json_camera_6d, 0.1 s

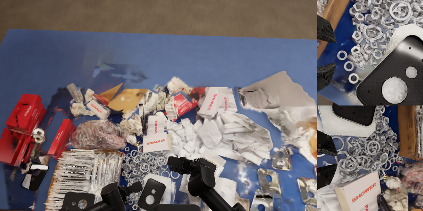R 74 345 1323, -45 17 88, 24 -92 30, 19. L -194 524 1317, 5 38 92, 36 86 -37, 42. Camera 1527, 1 -49 -87
{"right": {"position": [0.074, 0.345, 1.323], "rotation": [-0.862, -0.347, -0.371, 0.243, -0.923, 0.299], "gripper": 0.019}, "left": {"position": [-0.194, 0.524, 1.317], "rotation": [0.933, -0.348, 0.093, 0.357, 0.858, -0.369], "gripper": 0.042}}

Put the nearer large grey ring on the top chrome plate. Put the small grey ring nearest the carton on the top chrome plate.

{"right": {"position": [0.059, 0.351, 1.342], "rotation": [-0.881, -0.290, -0.373, 0.176, -0.934, 0.311], "gripper": 0.019}, "left": {"position": [-0.195, 0.523, 1.322], "rotation": [0.952, -0.287, 0.109, 0.307, 0.872, -0.382], "gripper": 0.042}}
